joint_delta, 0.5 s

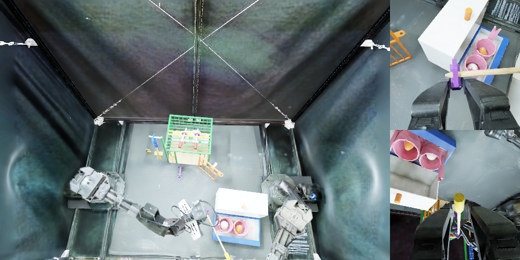R joints 52 27 -47 -25 117 -74, -293 -137 288, 37 19 -91, -45 89 0, 13. L joints -27 12 -5 47 54 -75, -124 -52 242, 30 -72 -63, -90 -44 7, 11. Camera -216 10 1234, 44 -1 -90, 1 -100 2

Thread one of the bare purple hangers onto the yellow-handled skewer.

R500500500500500500487 L478531453497523498489
